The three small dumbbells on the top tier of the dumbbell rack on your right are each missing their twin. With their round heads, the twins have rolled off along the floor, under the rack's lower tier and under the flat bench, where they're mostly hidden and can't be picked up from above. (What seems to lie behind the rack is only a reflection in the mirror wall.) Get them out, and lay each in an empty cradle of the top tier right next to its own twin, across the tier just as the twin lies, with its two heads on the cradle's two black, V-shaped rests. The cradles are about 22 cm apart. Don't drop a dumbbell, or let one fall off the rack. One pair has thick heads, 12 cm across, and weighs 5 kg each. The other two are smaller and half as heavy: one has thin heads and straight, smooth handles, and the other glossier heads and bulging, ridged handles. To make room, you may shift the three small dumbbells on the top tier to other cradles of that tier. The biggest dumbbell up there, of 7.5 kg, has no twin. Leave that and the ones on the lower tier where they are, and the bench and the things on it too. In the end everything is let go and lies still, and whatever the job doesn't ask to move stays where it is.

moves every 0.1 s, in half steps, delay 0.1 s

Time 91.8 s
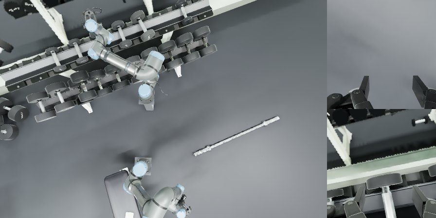C578 R358795493471571564596520521066 L544969125510598514440517422062

R579246517529540529500
R600246508529540531500
R620252499529540533500
R638264492528538535500
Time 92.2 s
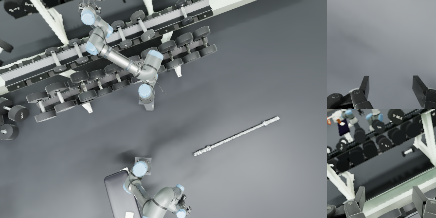C578 R375747495478551583593536502066 L544969125510598514440517422062

R651282483528536537500
R659306479526534537500
R659330477524532535500
R655356475521528533500
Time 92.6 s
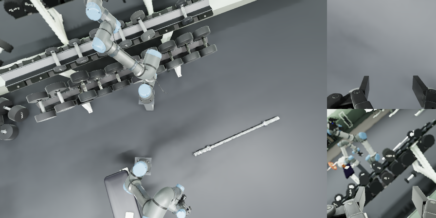C578 R405710492488532594581558490066 L544969125510598514440517422062

R637386478519524527500
R615414479515518523500
R589438484511514518500
R552464490507508512500
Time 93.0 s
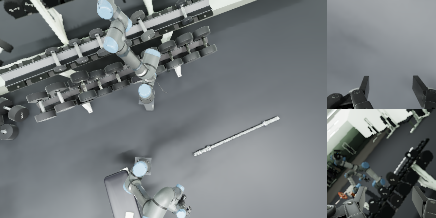C578 R428691487496521598569571487066 L544969125510598514440517422062

R518486497504504504500
hold
hold
hold
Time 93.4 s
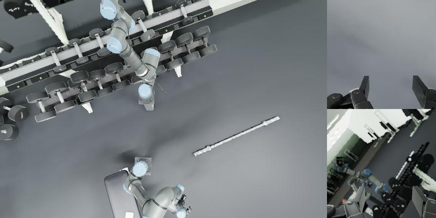C578 R431690487498519598567573487066 L544969125510598514440517422062

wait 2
R506496500500500502500
R528484495504502508500
R562466489509506518500
R601450482515510527500
R637438474518512535500
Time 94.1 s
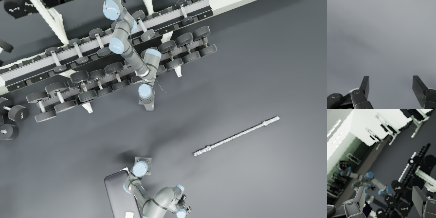C578 R440685485499514599560579489066 L544969125510598514440517422062

R673438466520516543500
R702444459520520551500
R734460452521522557500
R756484447519524561500
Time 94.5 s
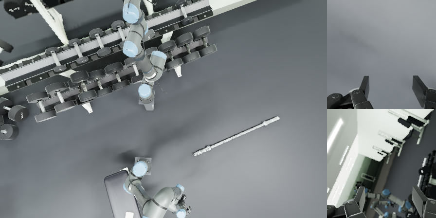C578 R475674478509502600531595495066 L544969125510598514440517422062

R770514444515526565500
R776544444511528570500
R774576444507526572500
R762608444503524572500
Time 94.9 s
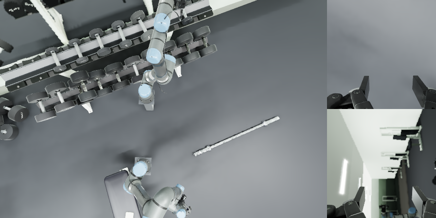C578 R525680468525501597488599502066 L544969125510598514440517422062

R740638447497520570500
R714656453495518568500
R682664460493514564500
R651666465493512562500
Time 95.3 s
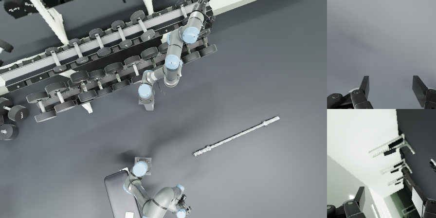C578 R566707459533517593447585504066 L544969125510598514440517422062

R619658471490508556500
R591642478490506548500
R565618483492504538500
R544590488493502528500
